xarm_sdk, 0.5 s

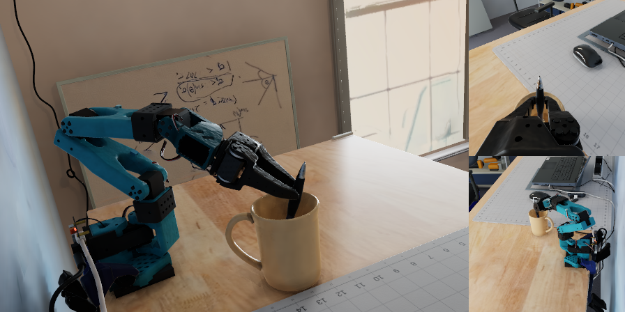R 143 -162 118, 58 -60 -55, -72 -69 1, 11. Camera -76 -541 315, 37 87 -32, 89 -43 -15
arm.set_servo_cartesian([143.0, -161.7, 117.7, 179.3, -56.5, -45.5])
arm.set_gripper_position(85)

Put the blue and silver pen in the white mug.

arm.set_servo_cartesian([143.0, -161.8, 117.9, 179.3, -56.5, -45.5])
arm.set_gripper_position(240)
